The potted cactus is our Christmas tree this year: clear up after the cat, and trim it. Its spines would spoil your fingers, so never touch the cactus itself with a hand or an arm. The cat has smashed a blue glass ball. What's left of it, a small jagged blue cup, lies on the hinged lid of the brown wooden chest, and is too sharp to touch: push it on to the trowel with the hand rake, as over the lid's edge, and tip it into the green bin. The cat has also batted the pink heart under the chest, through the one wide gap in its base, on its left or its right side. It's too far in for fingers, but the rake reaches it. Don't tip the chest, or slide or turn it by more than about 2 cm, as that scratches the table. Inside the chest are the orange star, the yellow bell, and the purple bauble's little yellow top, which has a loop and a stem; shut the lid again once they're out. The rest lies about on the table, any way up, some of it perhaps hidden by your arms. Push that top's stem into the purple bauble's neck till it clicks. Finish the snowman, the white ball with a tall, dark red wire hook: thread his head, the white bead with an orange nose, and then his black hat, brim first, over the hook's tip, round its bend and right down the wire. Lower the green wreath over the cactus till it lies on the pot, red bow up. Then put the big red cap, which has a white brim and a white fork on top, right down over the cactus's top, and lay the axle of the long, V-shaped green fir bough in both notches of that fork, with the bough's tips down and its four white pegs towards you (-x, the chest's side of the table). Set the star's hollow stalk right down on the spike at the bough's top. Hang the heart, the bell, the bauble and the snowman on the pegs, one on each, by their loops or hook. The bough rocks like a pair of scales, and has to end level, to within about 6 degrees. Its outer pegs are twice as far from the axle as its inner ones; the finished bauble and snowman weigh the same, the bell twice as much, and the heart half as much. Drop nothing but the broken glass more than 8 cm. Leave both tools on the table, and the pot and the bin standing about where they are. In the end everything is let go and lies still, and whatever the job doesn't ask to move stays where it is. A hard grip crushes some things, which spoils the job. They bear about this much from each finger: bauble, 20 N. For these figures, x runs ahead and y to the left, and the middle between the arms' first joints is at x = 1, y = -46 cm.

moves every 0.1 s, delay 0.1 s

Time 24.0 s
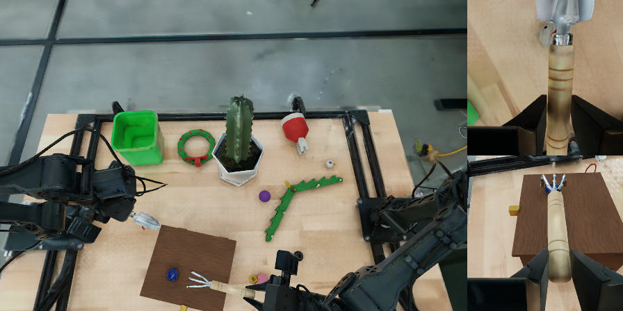C566 R510666241418555516521503598017 L429678288507600502461504408016

R493512498 L467514455497489497490
R498504500 L469516454496489497490
L478519459496491498490
L487519464496492498490
L499516476498495499490
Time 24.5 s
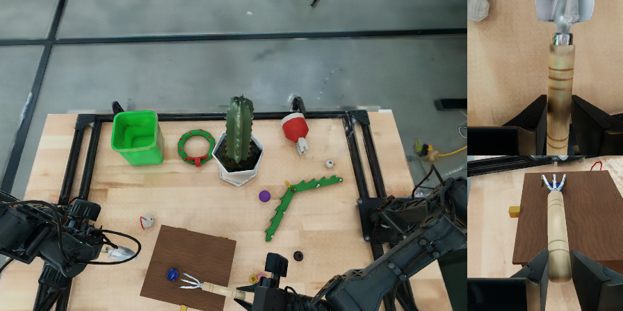C566 R507670240418555516521503598017 L415685265511599499477502403016

L507513486499497500490
L506508495
L501503499
hold
hold
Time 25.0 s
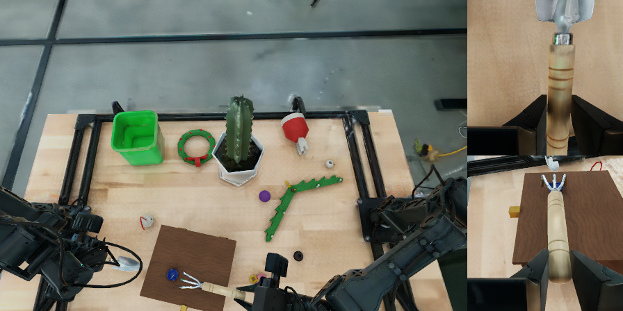C566 R507670240418555516521503598017 L417690260512599498481501402016

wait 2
L500501500506500499490
L500501500513499498490
L501501500517498496490
L501501501519498496490
L501500502520499496490
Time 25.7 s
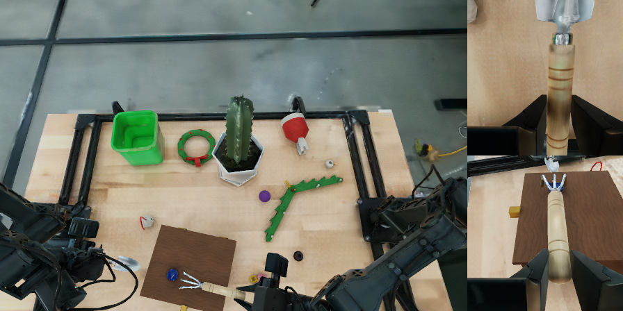C566 R507669240418555516521503598017 L417690260514598516483519403016

L500500502520499497490
L500500502517499497490
L500500501514499498490
L501500500507499499490
hold
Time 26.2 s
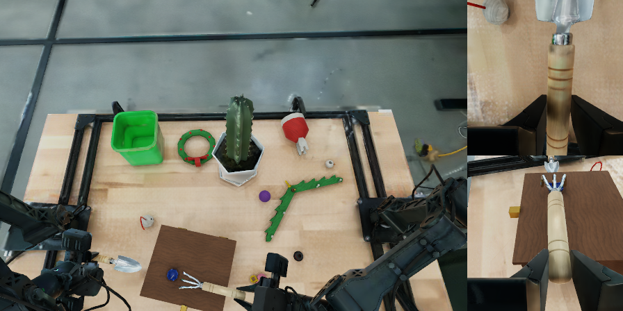C566 R507669240418555516521503598017 L417691261517588544485546412016

hold
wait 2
R499507500500499500490 L506499498499500500490
R499514500 L511497497498500501490
R499517500 L514497496497500501490
R498517500501499500490 L514497497497501501490
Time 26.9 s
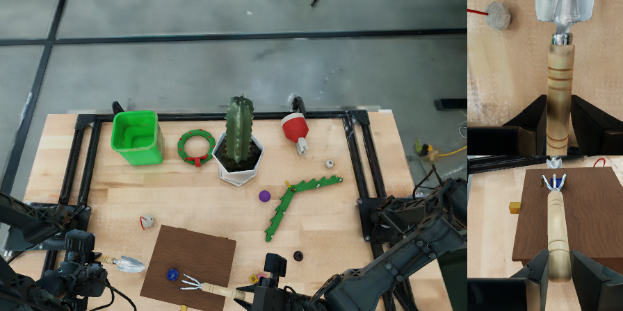C566 R507673240418555515520503598017 L420690260516589543485545412016

R493510502 L514497497497500501490
R488505503 L514497496497500502490
R485501504 L508498498
R483499504 L503500499
R484500504
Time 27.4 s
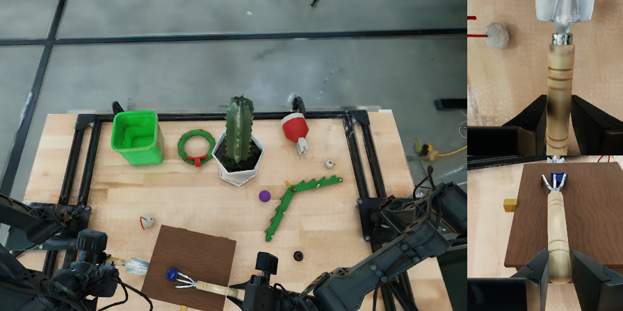C566 R502676241418555515519502598017 L425689260514591539484541410016

R483499504
R483499504
R483499504
R485499503
R487500503
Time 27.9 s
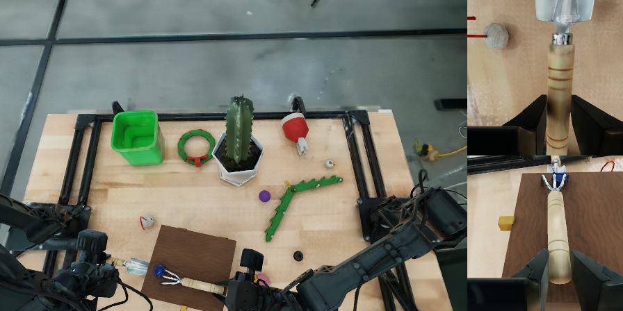C566 R494676243418555515519503598017 L426689260514591539484541410016

R490499502
R492500502
R492499502
R493499502
R493499502
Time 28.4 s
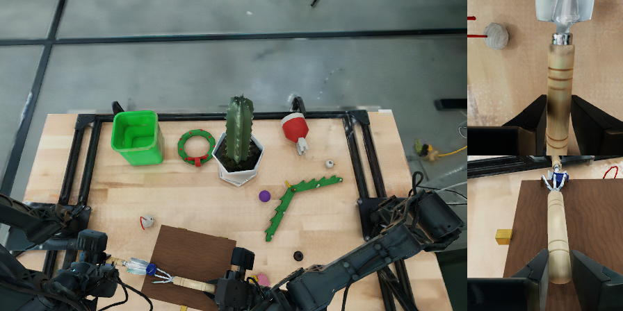C566 R490676243418555515519503598017 L426689259514591539484541410016

R493501502
R493500501
R493500502
R495500501
hold
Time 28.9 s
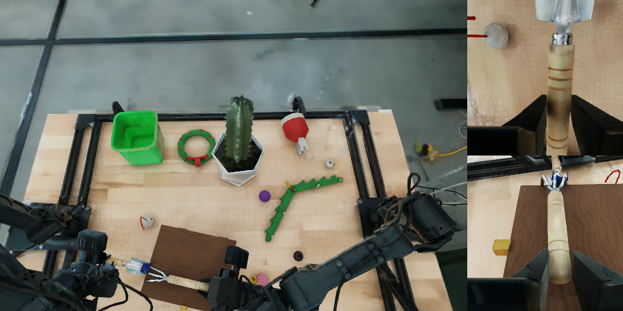C566 R486676244418555515519503598017 L426689259514591539484541410016

hold
hold
hold
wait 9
L496501501499500499490
L491502502499500498490
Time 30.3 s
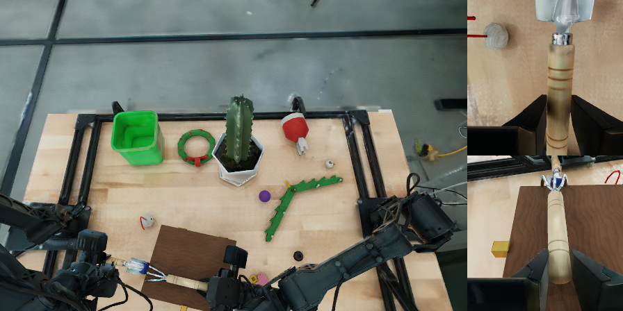C566 R486676244418555515519503598017 L425689260514591539484541410016

L489503503500500498490
L490503503500500497490
L491503503
L491503502499500497490
L490503502499500497490
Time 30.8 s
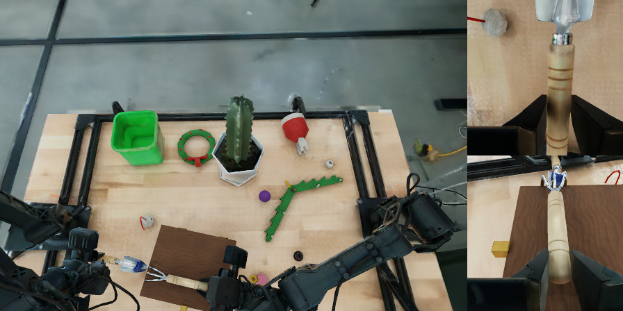C566 R486676244418555515519503598017 L420690261518590539485541410016

L490503502
L494501502
L498500501
hold
hold
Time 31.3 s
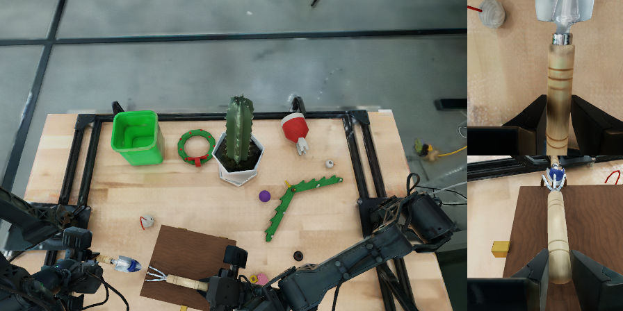C566 R486676244418555515519503598017 L417691261520590538486541410016

hold
R506491493500498501490 L502489506
R512482488500497501490 L504478512500501499490
R521482478499492501490 L506474519
R525486473499489501490 L507475522500502500490
R533501470499483501490 L507476524500502500490
R539512469499479502490 L507478525500503500490
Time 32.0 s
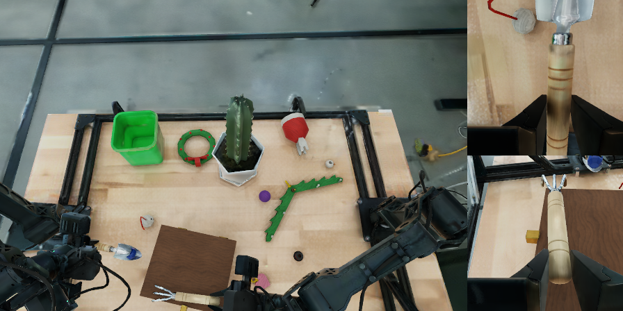C566 R495670235416554504507504600017 L419681269521590537485541410016

R543525475499476504490 L507480527500503499490
R546530481500475505490 L506481529500503499490
R547537490501475506490 L505482530500504500490
R545539496501477507490 L504483530500504500490
R537542503500481506490 L504484531501504499490
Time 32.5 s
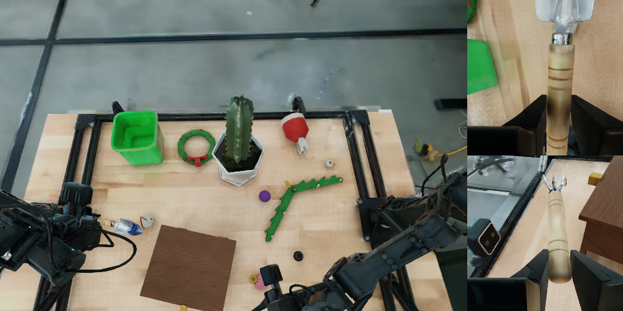C566 R518683227418547468466504594017 L422671283523590536481540411016

R528543507500485505490 L504485531501504499490
R515538506500491503490 L504485532501504500490
R505532504500496502490 L504486532500504500490
R500525501 L503487533500504500490
R501523501 L503488533501505500490
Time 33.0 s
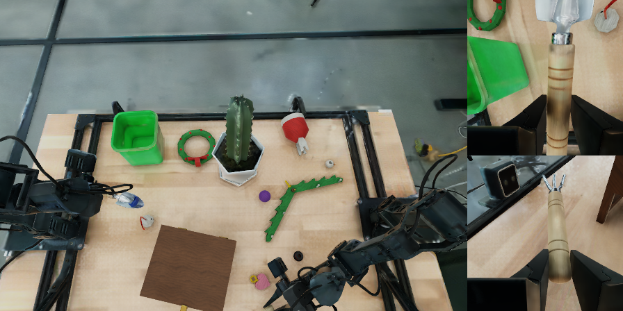C566 R527701230422542453449502586017 L423664299526590534475540412016

R501516500 L502489533501505500490
R501512500 L502490533501505500490
R500506500 L502492533500505500490
L502492533500506499490
L502492533500506500490
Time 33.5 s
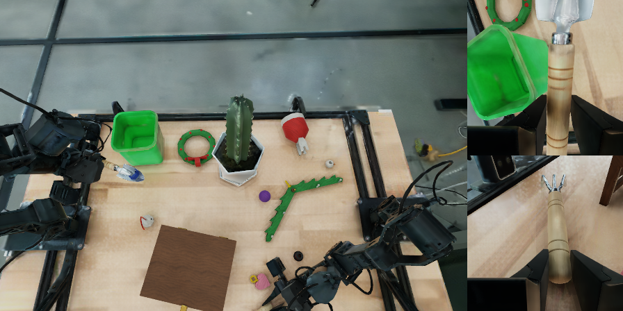C566 R527707230422542453450502586017 L423660316529590533468541415016

L501492534501505500490
L501494533501505500490
L500495534500505500490
L500495534500506500490
L500496535501506500490
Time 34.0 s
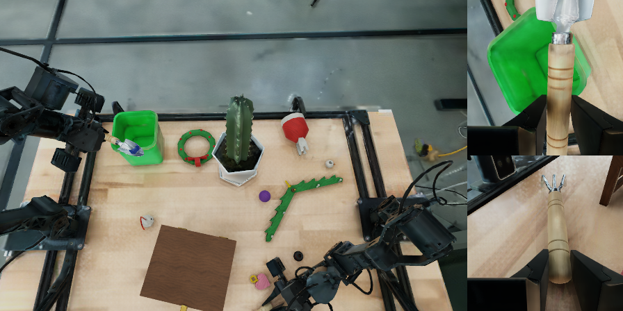C566 R527707230422542453450502586017 L423657333532590530461541418016

L499498535501506500490
L498499535501506500490
L496501534500506500490
L496502534500506500490
L495504533501506500490
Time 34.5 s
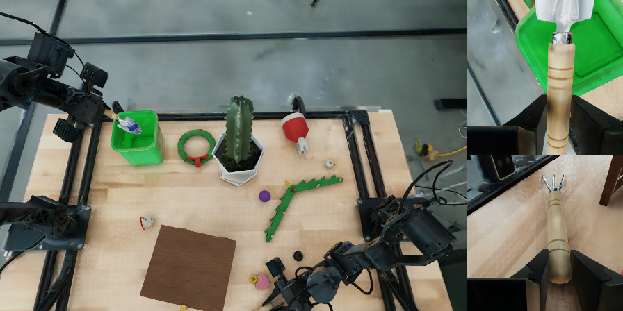C566 R527707230422542453450502586017 L421657350535590527453541422016

L494506533501507501490
L491511527500507500490
L489515523500507500490
L490514510501504501490
L493510501503502502490
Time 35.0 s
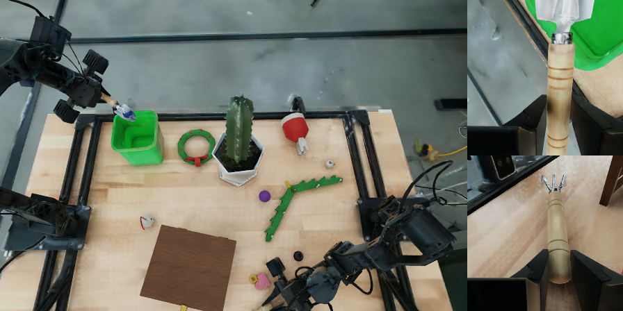C566 R527707230422542453450502586017 L416662364537590523444542428016

L499498496508500507490
L503489495512500512490
L506481494516499517490
L506480493518498519490
L506478493519499520490
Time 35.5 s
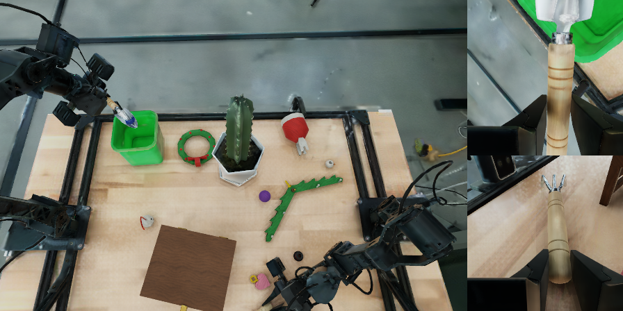C566 R527707230422542453450502586017 L417659361520590538436542436016

L505477495519499520490
L503477495519499520490
L503476496519499519490
L502477496518499519490
L503476497518499518490
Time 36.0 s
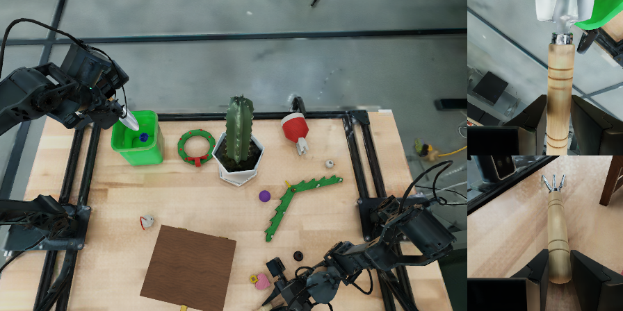C566 R527707230422542453450502586017 L420648359490576565421534448016

L502481497514499514490
L501485498511499511490
L500491499506499506490
L500497500502499502490
hold
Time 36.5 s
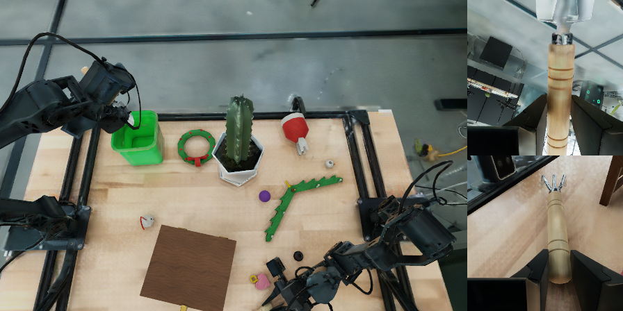C566 R527707230422542453450502586017 L421641358475559577416526453016

hold
hold
hold
R500500500500500500514 L505500494498501497490
L509499489496502494490
R501500500500500500513 L521510476491502489490
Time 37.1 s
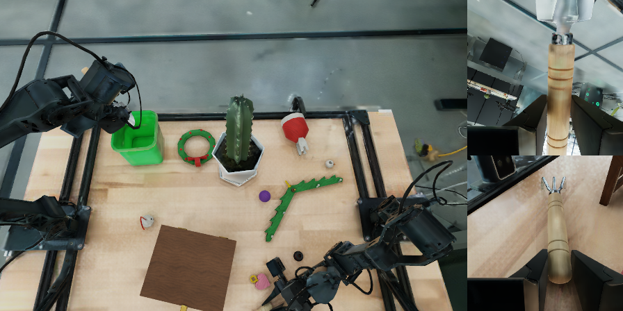C566 R527707230422542453450502586023 L422641357477561576416528453016

R500499500 L529520468487502485490
R503496502500500500506 L535530461483500483490
R504493503500500500505 L536534461481499484490
R509488505 L536536460481498486490
R512484507 L536537461480496488490
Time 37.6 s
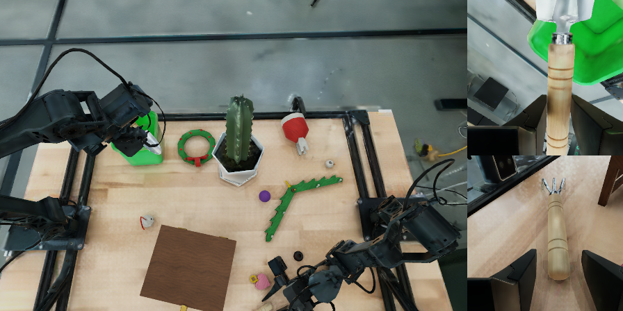C566 R528705231422542453449502586035 L438652340496581558425537445016

R513483508 L535538461480494491490
R513484507 L535539462480493492490
R508491504 L533540464480492494490
R502497501 L534541463480492496490
L532542464481492498490
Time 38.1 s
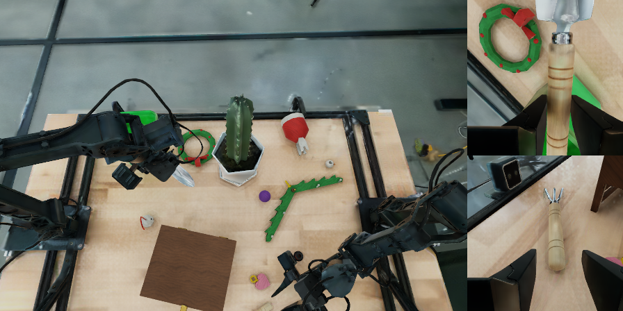C566 R533699233422542453449502586035 L456672322505596529438525426016

L532543465482492499490
L529546469483492501490
L526548473485492502490
L517543482491494502490
L509537491495497501490
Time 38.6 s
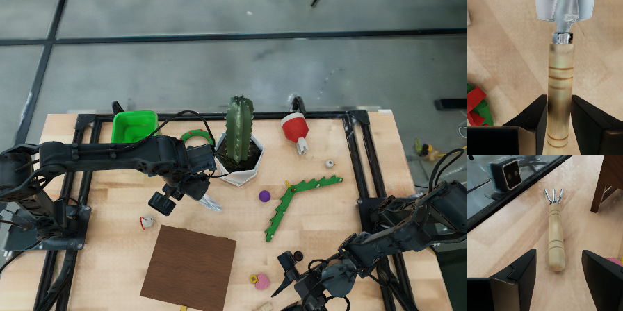C566 R533699233422542453449502586035 L471694307503600502450503414016

L503530497
L500525500
L500518499
L500511500
L500506500
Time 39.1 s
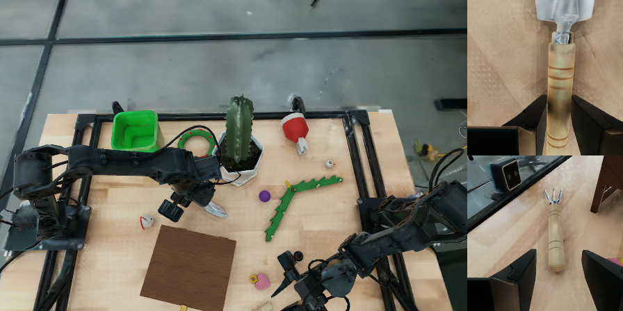C566 R533699233422542453449502586035 L472707306503600499451501413016

L499503500
L500500499
hold
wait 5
L500500500500500500514
hold
